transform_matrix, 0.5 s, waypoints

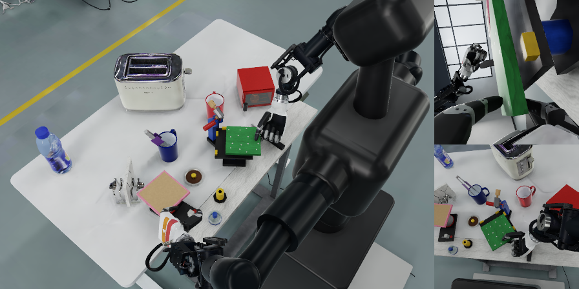R 296 -40 104, 5 99 -16, -9 -15 -98, 10, tips -16 117 201, -18 150 206, -23 117 143, -43 121 142, -62 127 142. L 285 331 160, 12 -87 -49, 93 27 -25, 64, tips 0 104 184, 6 193 188, 14 135 130, 34 139 128, 53 146 128. Camera -84 644 1135, 37 -46 -81, -78 -63 0
right matrix: 0.994 -0.092 0.054 0.296 -0.067 -0.150 0.986 -0.040 -0.083 -0.984 -0.155 0.104; gripper: 0.010; thumb: -0.016 0.117 0.201; index: -0.018 0.150 0.206; middle: -0.023 0.117 0.143; ring: -0.043 0.121 0.142; little: -0.062 0.127 0.142
left matrix: -0.347 0.930 0.118 0.285 0.422 0.267 -0.866 0.331 -0.837 -0.251 -0.486 0.160; gripper: 0.064; thumb: 0.000 0.104 0.184; index: 0.006 0.193 0.188; middle: 0.014 0.135 0.130; ring: 0.034 0.139 0.128; little: 0.053 0.146 0.128

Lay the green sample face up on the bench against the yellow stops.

right matrix: 0.995 -0.086 0.054 0.295 -0.067 -0.156 0.986 -0.041 -0.076 -0.984 -0.160 0.100; gripper: 0.000; thumb: -0.016 0.118 0.201
left matrix: -0.348 0.930 0.118 0.285 0.422 0.268 -0.866 0.331 -0.837 -0.252 -0.486 0.160; gripper: 0.070; thumb: 0.000 0.105 0.184; index: 0.006 0.192 0.188; little: 0.053 0.146 0.127
